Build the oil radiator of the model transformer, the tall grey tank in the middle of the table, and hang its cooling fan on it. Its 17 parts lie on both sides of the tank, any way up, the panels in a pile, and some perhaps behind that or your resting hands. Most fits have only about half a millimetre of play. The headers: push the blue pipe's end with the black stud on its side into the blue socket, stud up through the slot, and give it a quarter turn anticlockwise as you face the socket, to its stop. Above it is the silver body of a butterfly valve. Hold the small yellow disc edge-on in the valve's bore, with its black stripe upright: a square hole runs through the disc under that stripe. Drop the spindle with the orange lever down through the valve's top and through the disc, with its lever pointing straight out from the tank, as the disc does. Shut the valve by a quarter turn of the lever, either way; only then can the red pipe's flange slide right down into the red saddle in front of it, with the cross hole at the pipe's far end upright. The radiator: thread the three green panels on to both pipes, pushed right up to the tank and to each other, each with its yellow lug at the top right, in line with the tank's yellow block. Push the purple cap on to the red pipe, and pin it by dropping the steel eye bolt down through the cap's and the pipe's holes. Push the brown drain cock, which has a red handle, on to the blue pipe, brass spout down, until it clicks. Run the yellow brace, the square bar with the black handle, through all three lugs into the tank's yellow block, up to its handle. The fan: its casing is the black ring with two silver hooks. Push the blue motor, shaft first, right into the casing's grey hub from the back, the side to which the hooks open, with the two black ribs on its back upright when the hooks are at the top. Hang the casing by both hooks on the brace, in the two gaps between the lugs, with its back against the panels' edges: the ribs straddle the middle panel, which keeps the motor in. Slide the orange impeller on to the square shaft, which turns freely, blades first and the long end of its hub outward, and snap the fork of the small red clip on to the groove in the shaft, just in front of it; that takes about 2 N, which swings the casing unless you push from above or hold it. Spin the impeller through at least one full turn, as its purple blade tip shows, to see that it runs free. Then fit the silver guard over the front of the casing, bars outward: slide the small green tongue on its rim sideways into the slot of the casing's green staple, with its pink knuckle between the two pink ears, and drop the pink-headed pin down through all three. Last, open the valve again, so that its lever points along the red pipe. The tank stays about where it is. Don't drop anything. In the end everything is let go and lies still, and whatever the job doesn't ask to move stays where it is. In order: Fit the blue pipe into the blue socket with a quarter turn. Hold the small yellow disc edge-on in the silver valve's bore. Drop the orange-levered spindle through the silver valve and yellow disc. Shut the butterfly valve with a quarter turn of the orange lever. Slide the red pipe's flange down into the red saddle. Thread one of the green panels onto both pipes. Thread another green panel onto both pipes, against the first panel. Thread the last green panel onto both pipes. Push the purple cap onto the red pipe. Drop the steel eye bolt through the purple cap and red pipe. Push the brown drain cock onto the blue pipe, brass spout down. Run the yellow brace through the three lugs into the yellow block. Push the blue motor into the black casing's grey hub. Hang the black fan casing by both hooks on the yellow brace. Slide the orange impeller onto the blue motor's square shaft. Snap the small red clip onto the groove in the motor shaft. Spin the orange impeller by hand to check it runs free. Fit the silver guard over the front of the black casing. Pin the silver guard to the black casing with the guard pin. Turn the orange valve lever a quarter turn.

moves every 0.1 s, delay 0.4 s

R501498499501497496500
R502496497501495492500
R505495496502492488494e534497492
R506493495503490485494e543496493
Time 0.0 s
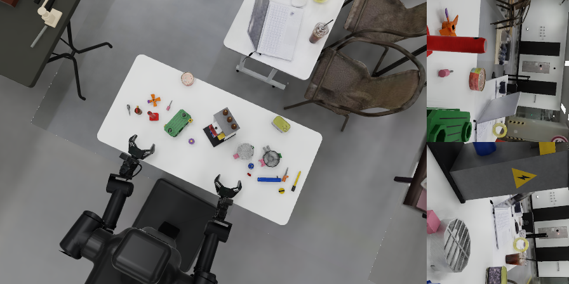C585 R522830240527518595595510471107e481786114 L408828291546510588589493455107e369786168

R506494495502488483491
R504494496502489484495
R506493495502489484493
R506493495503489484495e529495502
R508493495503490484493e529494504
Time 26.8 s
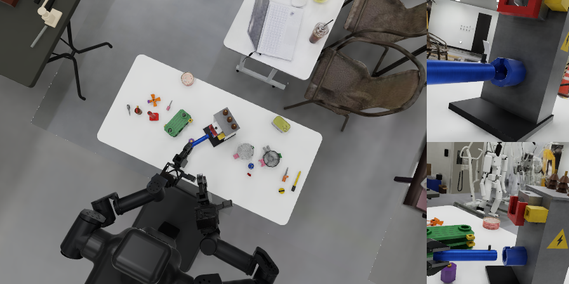C585 R484792239485528595521595476049e548755135 L468829279552512585514596477024e371789194

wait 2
L502499498502499502490
L503498496503498503490
L505499497
L504500500
L503500503e501499510
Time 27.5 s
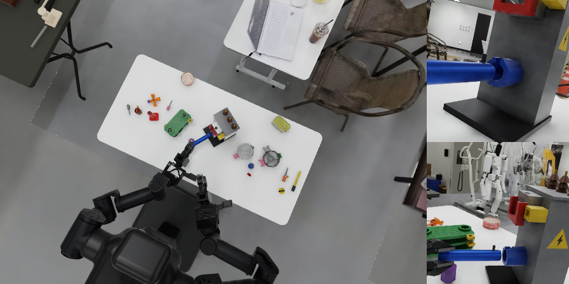C585 R484792239485528595521595476049e548755135 L470828280552512585513597479024e372789197

L504500503e501499512
L505498503
L503499502
L502500501
L502500501
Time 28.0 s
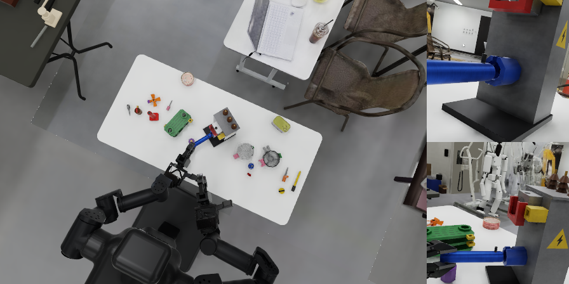C585 R484792239485528595521595476049e548755135 L471828280550511586512597480024e374790197

L502500501
L502500501e500499509
L504500502e501498511
L505498503501501499490
L505498503
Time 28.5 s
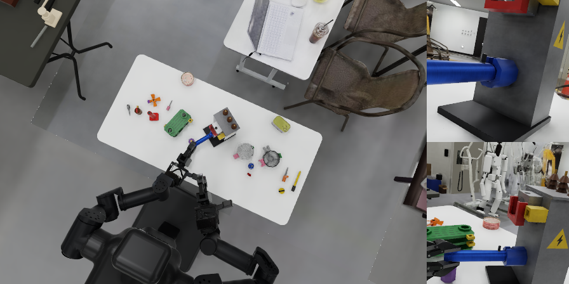C585 R484792239485528595521595476049e548755135 L473828281550511586512597481024e375790200

L506498504
L506498504
L507498504
L507498504500501500490
L507498504e502498513
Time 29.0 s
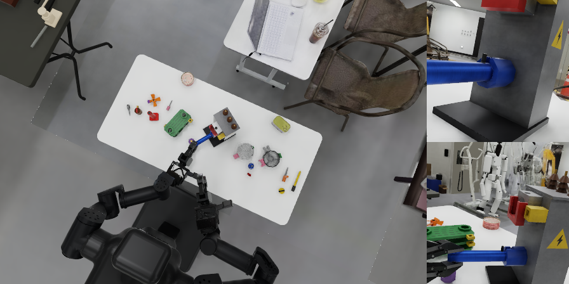C585 R484792239485528595521595476049e548755135 L475828282551510586513597481024e376789203

L506498503e502497513
L506498503
L505499503
L505499503500500501490
L504499502
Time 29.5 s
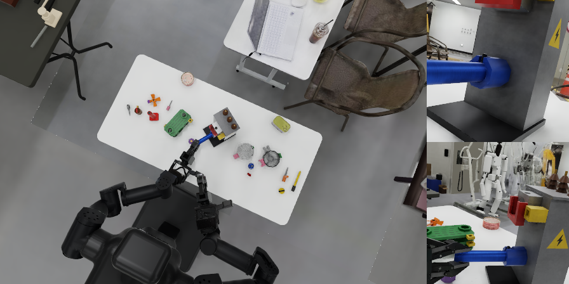C585 R484792239485528595521595476049e548755135 L478828283551511585513597480024e379789205

L503499501
L500500500
hold
L499500500
L498500499
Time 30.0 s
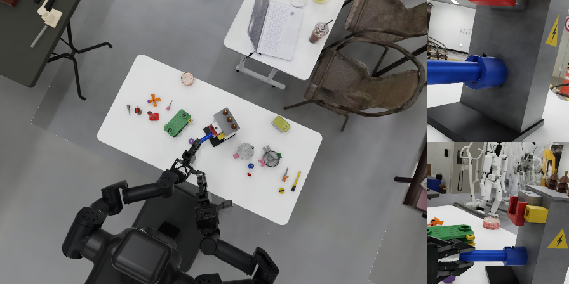C585 R484792239485528595521595476049e548755135 L479828284551511585512597480024e380788208

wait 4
L500500500497500498490
L500501500493500496490
L500501500488500493490
L500501500485500491490
L499501499484500490490
L499501499484500490490
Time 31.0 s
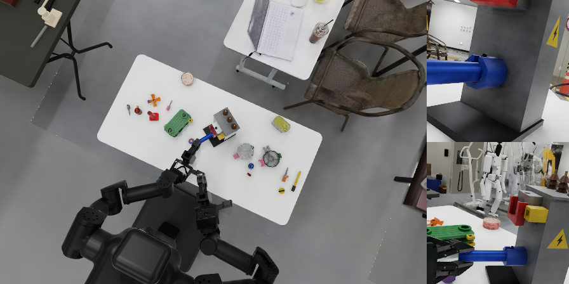C585 R484792239485528595521595476049e548755135 L479828284551513585513596477024e379788207

L499501500484500491490e491498503
L499501500484500491490e491498504
L499501500484500491490
L499501500484500490490
L499501499484500490490
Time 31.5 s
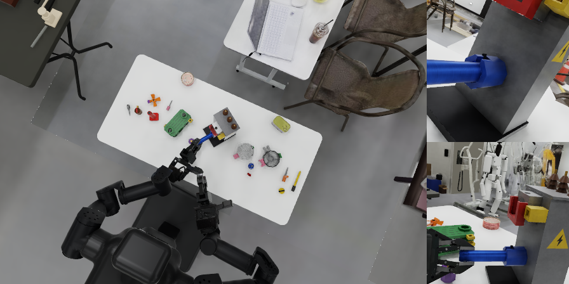C585 R484792239485528595521595476049e548755135 L480829284555527579528583452024e376788206

L499501499483500491490
L499501500483500491490
L499501500484499490490
L499502499484499490490
L499502499483499490490e496498504
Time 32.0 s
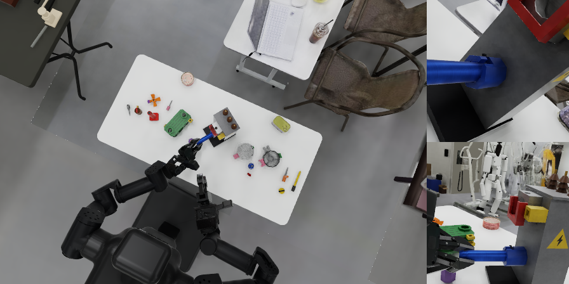C585 R484792239485528595521595476049e548755135 L480829284561539569540559430024e373788206

L499501500483500491490e496498506
L499501500485501491490
L500501500484500491490
L500502499483499491490
L500501499483499490490
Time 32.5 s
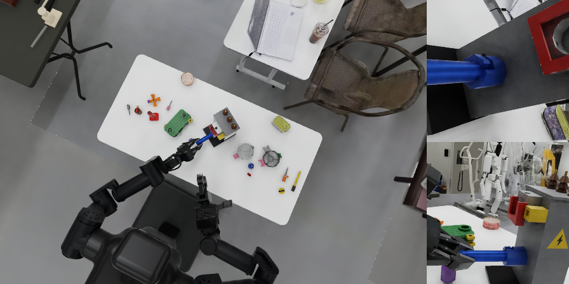C585 R484792239485528595521595476049e548755135 L480829283568547556549527417024e372788206

L500502499484500490490e499498506
L499502500486500492490e497497509
L499501500489500494490
L500501500491500496490
L500502500493500496490
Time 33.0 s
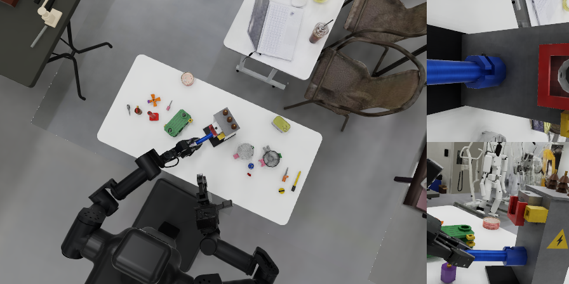C585 R484792239485528595521595476049e548755135 L480829283577548542551494414024e373788206

L500502500493500496490
L500502499493500496490e497498507
L499502500496500498490e496497507
L500500500
hold
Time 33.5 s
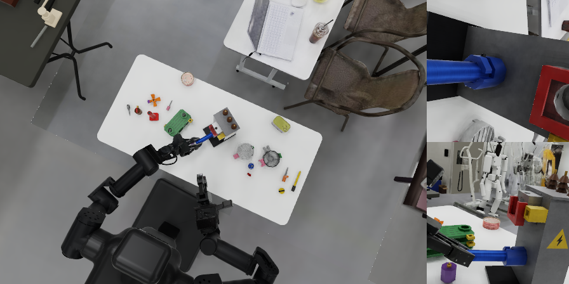C585 R484792239485528595521595476049e548755135 L480829282582547533549474417024e372787209

hold
hold
hold
L500501500500500500526
L500500500500500500526
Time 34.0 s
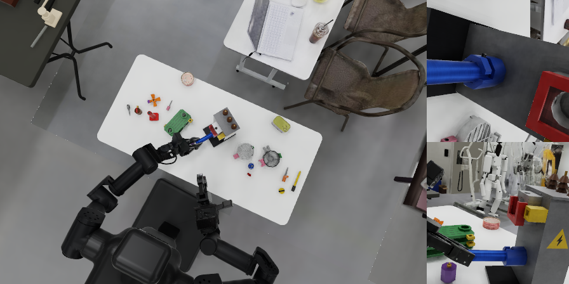C585 R484792239485528595521595476049e548755135 L480829282583546531548469418024e372787210

L500500500500500500520
L500501500500500500505
hold
hold
hold
hold
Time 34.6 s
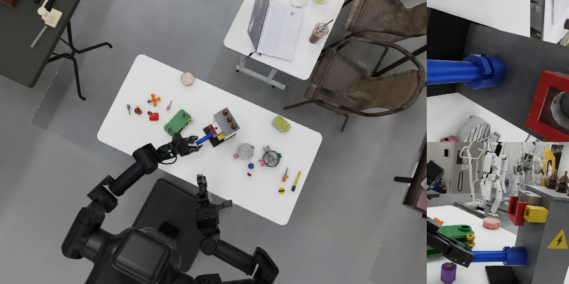C585 R484792239485528595521595476049e549755134 L480829282583546531548469418048e371787210

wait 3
R508502494498497497500 L493496497
R515505487496494494500 L486492495
R525506481494492492500 L478488492
R528507478492491491500 L475485489500501500500
R523504485495494492500 L482489491
R520502488496494493500 L496485487499504500500
R520505486495492494500 L507477481497508500500
R526505485495493492500 L511470480498510500500
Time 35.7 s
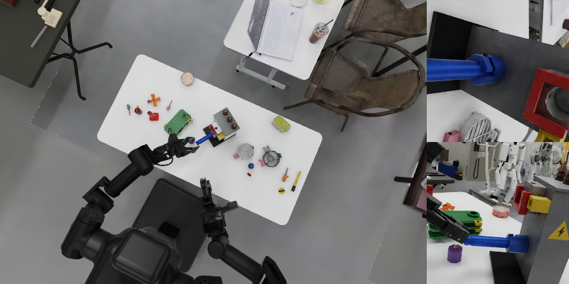C585 R489795233477536591531591472049e553745127 L475825280584546531547469418049e366786208

R527505487495493491500 L513469481499511500500
R526506488494493492500 L514471479498512499500
R528506489495493492500 L515472478498512499500
R518502494498496495500 L509483488499506500500
R519503495497497495505 L510484486499507500500
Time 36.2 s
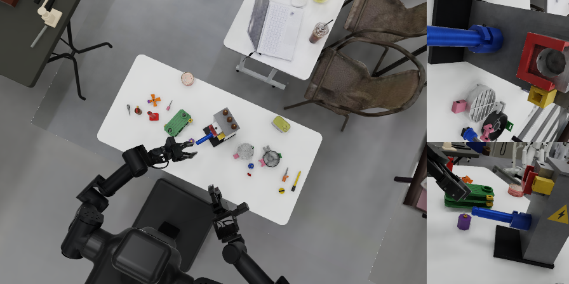C585 R499799224470548582546583468049e556730117 L475816271586547519538466414049e362785210

R521506491495493494505 L513481478497511500500
R529507491495493492500 L517475476498512499500
R531507492495493491500 L517477476498512499500
R531508492494492491500 L518479472497513499500
R529507494495493492500 L516482476498512499500
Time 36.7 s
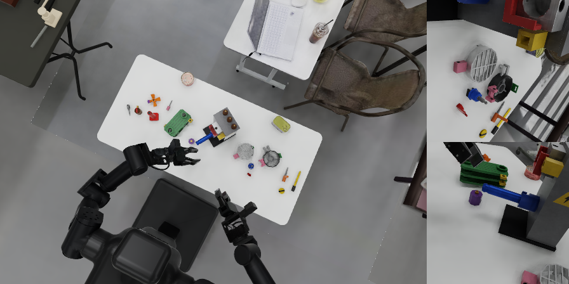C585 R508802218466558574558575468051e555722111 L481806261588548501522462410049e364783216

R532507495495493492500 L514485480498511499500
R534510493493491491500 L513489481498510500500
R529507497495493493500 L510493486499507500500
R528506499496493493500 L507495490499504500500
R532510496494491491500 L505497492499503500500
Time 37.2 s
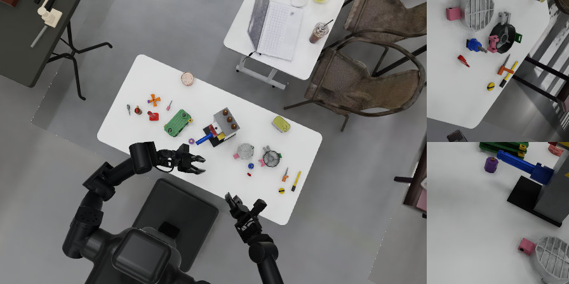C585 R521807213465571562572562470053e555719110 L489796248586546480502457410049e370781224

R529508498495494493500 L504496493499503500500
R528507500495494493500 L502498497
R532510498494491492500
R529508501496493493500
R529508501495494493500
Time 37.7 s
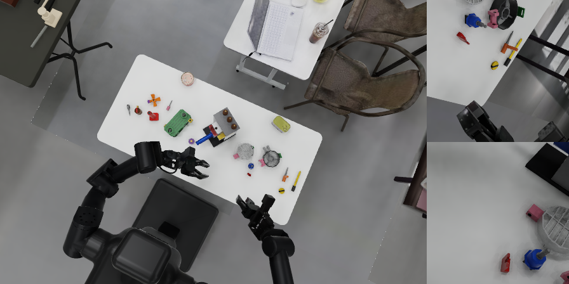C585 R536813209467582548584548475053e556720114 L492794242584546471493455411049e375780228

R532511500493492493500
R530509503495493493500
R530509504496493493500e502512518
R532511502494492493500e501514520
R529512503494493494500
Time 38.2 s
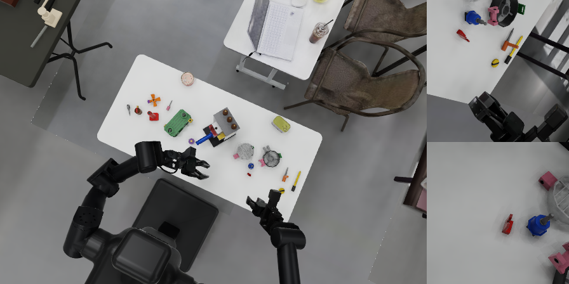C585 R548818207472589535592536482053e558722120 L493793242584546470493455411049e375780228

R528512504495493494500
R532512505494493493500
R532512505494493493500
R531512507495493493500
R531512506495493493500
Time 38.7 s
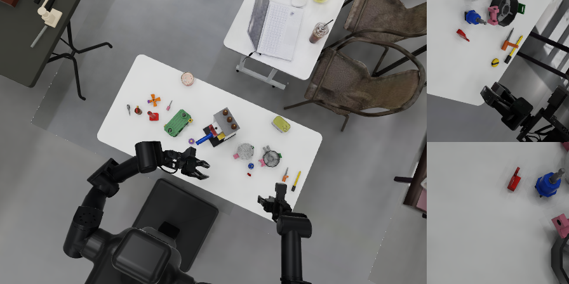C585 R566824208480596521598521495053e559728132 L493793242584546470492455411049e375780228

R527511506495494494500
R520508505496496496500 Le497498503
R516506503497496497500 Le497497503
R516505502497497497500 L499501502
R514505502498498497500
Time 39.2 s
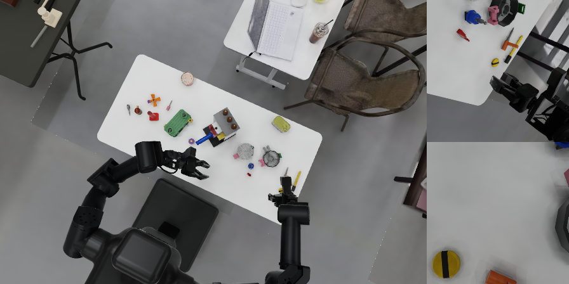C585 R582831210490599509599509507053e558732144 L493793242584546470492455411049e375780228

R511504503498498497500
R509503502498498498500
R506501502
R507501501499499499500
R508502501499499498500
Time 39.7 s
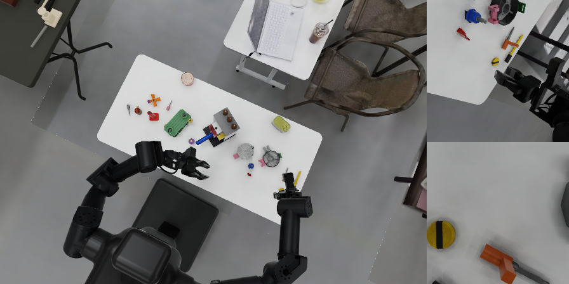C585 R590834211496600503599504513053e557734152 L493793241584546469492455411049e375779229

R507502502499498498500
R507502501
R504500501
R502499500
hold
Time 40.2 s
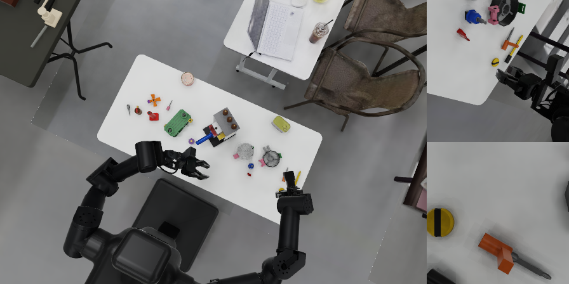C585 R593836212498600500599502516053e556735155 L493793241584546470492455411049e375779229

hold
R502505500
R502510499
R501515498501500500500
R501516498
R501511498
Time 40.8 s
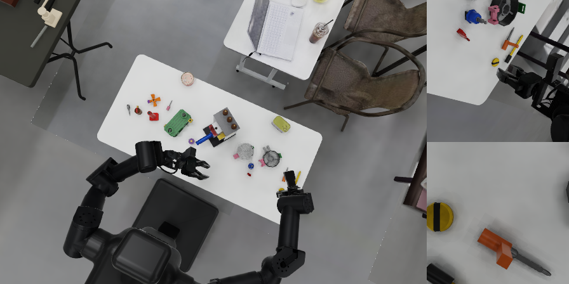C585 R595836213499600500599501517053e555735156 L493793241584546470492455411049e375779229

R500509499
R501508500
R500509500
R500508500
R500507500
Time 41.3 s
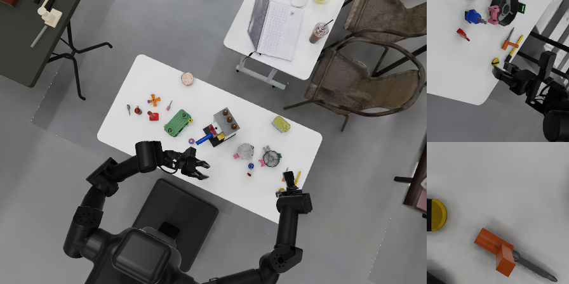C585 R595842212499600501599501517053e554738158 L493793241584546470492455411049e375779229

R501507500
R501506500
R500504500500500500469
R500501500500500500469
R500500500500500500479
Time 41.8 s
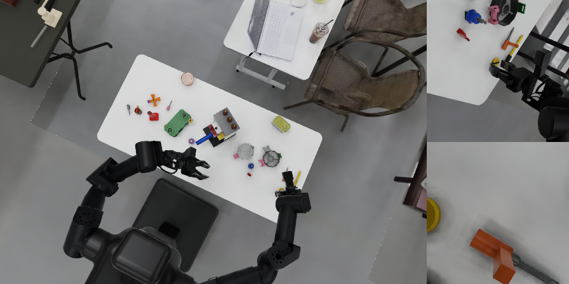C585 R595846212499600501599501517053e553741160 L493793241584546470492455411049e375779229

R500500499500500500490
R500500499500500500490
R500500499500500500490
R500500500
hold
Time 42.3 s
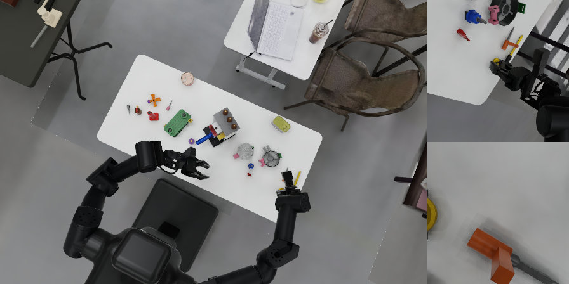C585 R595847212499600501599501517033e552742160 L493793241584546470492455411049e375779229

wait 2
R501492500 L507494498500500500475
R501483500 L514489495500501499475
R492475504504498498490 L514500495500501499483
R481472507507495496490 L510516496
R482477507506495498490 L506518496
R478483509508495497490 L503509496
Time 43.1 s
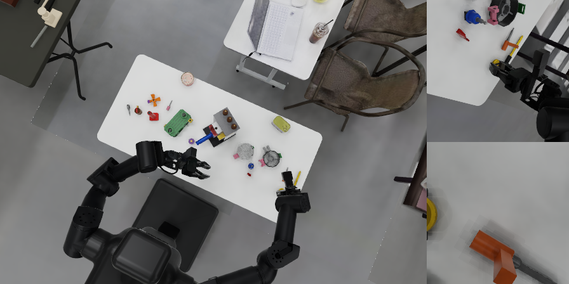C585 R595846212499600501599501517033e553740159 L494792241584546470492455411034e376779229

R472485510510493495490 L501502498
R470488507509493496490
R470488508509493496490
R468487509510492495490
R470488508509493496490
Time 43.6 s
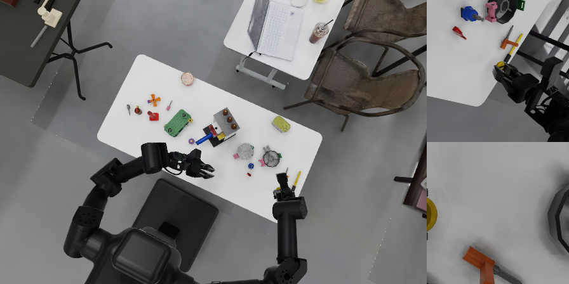C585 R587835215505599512597492524033e558733146 L498796240584546469492455411024e378780229

R470489507509493496490
R468487508511493495490
R469489507509493497490
R470489506508493497490
R469487508510493495490 Le497497504
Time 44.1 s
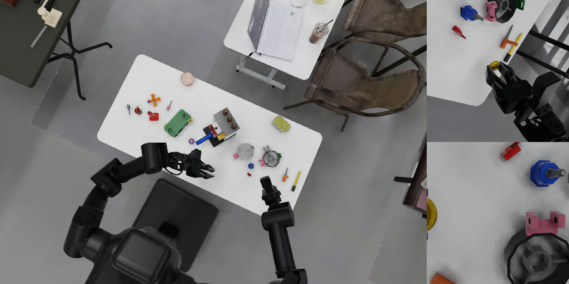C585 R573829219511595528593480532033e559730135 L498796240584545469492455411024e379780229

R470489507509493496490 Le497497504
R470490506509493496490 L499501502
R468488508510493495490
R469490506509493496490
R469490506509493496490e498507494
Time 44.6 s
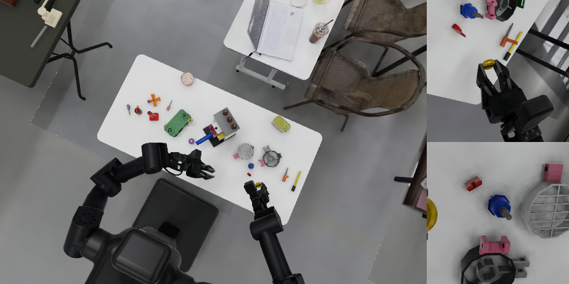C585 R557822224515587548585465538033e558728128 L498796239584545469491454411024e378779229

R468488506510493495490e497508495
R468490506508493496490
R468490506508493496490
R467488508510493495490
R468491506509493497490
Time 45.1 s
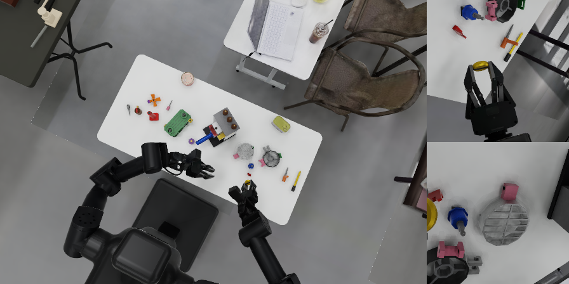C585 R543816228516575564576449540033e558730125 L498796239584545469492455411024e378779230

R468490506509493497490
R470490506509493496490
R471491505507494497490
R481495503504496498490
R485495504504496498490
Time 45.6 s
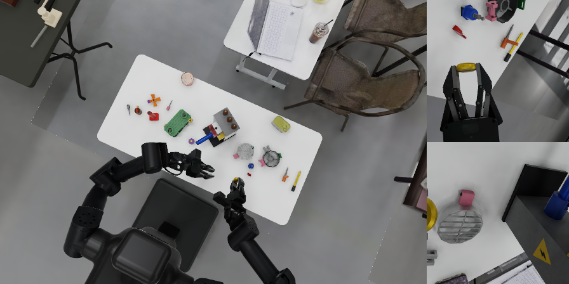C585 R528810232514562578566436539033e557733126 L498796240584545469492455411024e378779230

R487495503504497498490
R486496502504497498490
R488496502503498499490
R491498502502498499490
R494498502
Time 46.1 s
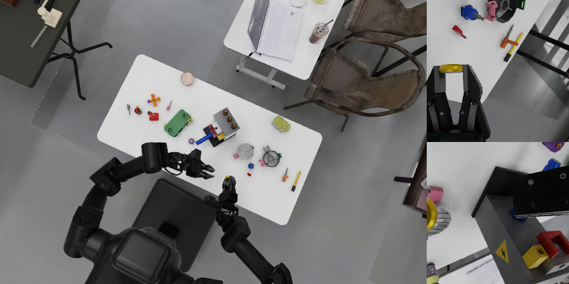C585 R518806235510552585559428537033e556736128 L498796240584545469492455411024e378779230

R494498501502499499490
R493497502502499499490
R491497501502498500490
R494497501
R497499500
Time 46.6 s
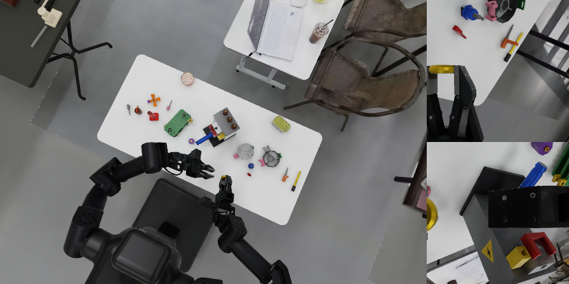C585 R514804236509548587556425535033e556738129 L498796240584545469492455411024e378779230

hold
hold
hold
L505503499
L509505498
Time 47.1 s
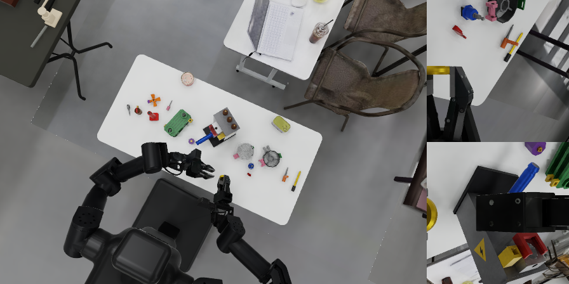C585 R511804236508546588555424535033e556739130 L498796240584545469492455411024e378779230

L513507495
L514506495499501500500
L510504495
L508503497
L508503497
L507503496
L507502497
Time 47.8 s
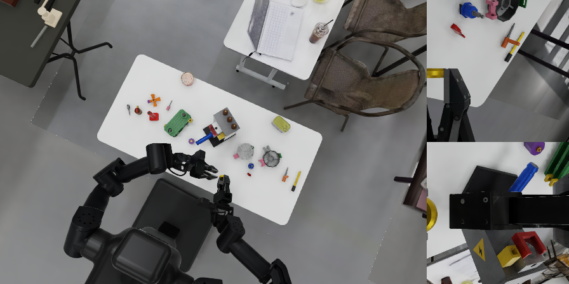C585 R511803236507546589555424535033e556739130 L502799238583546469492454411024e381779229

L507503497e503497504
L507502497e502497505
L504503498
L502501499500500500476
L501500499500500500476
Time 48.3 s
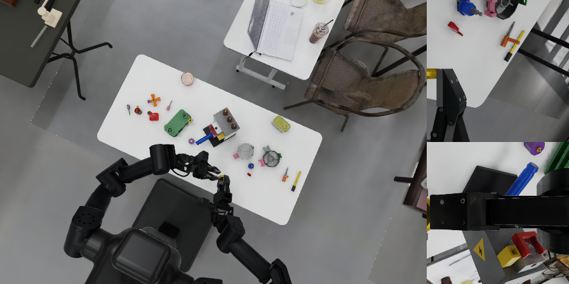C585 R511803236507546589555424535033e556739130 L506801237583545468491454412024e384780229

L501500499500500500487
L501500500501500500491
L501500500501500500491
L501500500500500500491
hold
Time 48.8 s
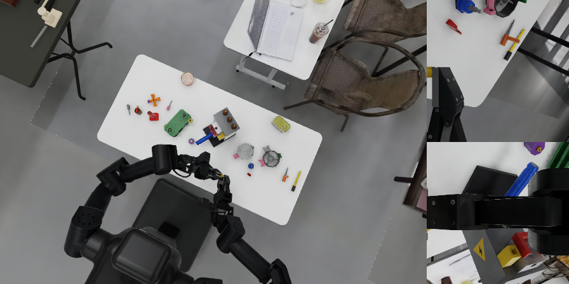C585 R511803236508546589555424535033e556739130 L507801236583545468491454412010e385779230

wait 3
R499500500500500500526
R499500500500500500526
R500500500500500499519
R502501500500500499505
hold
hold
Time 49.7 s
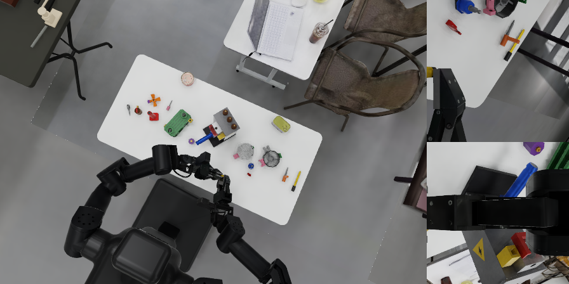C585 R511803236507546589555424535045e556739130 L508802236583545468491454412010e385779230

hold
R500497493 L496499506503497498491
R500493486 L492499512505494496491
R499486484499499502500 L486501519508490494491
R498482486499498504500 L483501522509487493491
R501480507498497507506 L482502519508488494491
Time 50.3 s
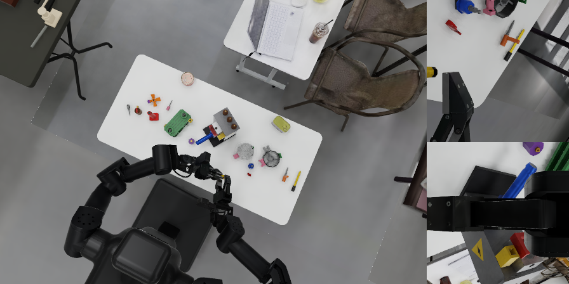C585 R511803236507546589555424535057e556738129 L508801237584545469492455411010e384779230

R503482525496495510506 L484502516507490495491
R506480532499496509505 L487502514506492496491
R507483534499496509506 L487502515506492496491
R505486536497495510505 L486501517507490495491
R507487532498496508500 L487501514506491495491
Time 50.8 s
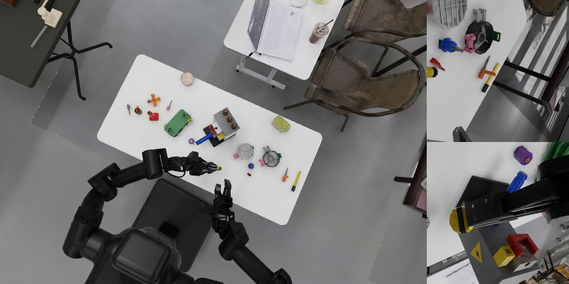C585 R509797232499551586560431541061e557732124 L502800247592538492504469405010e373782223

R506489532498496509500 L487502514506492495491
R505492535497495511500 L487501518507491495491
R506492531498497508500 L488503516506492496491
R505495531497497508500 L489503517506491496491
R503498535496495511500 L488502522507490495491
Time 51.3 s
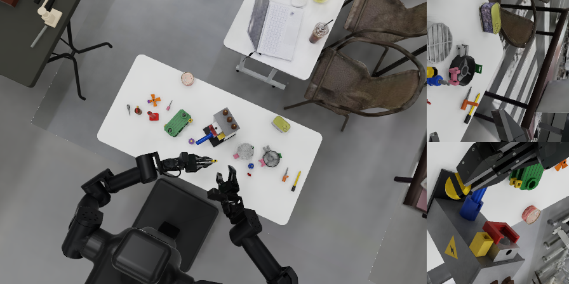C585 R511791248482554582567446550068e558731131 L496800256595529511517480404010e365783217

R505498531498496509500e495515522 L490503518505492496491
R505500526499497507500e494514519 L492503523506491496491
R502502524498497508500 L492500532508489494491
R502502517498498506500 L494501525505492496491
R503499512499499503500 L497502525504493496491
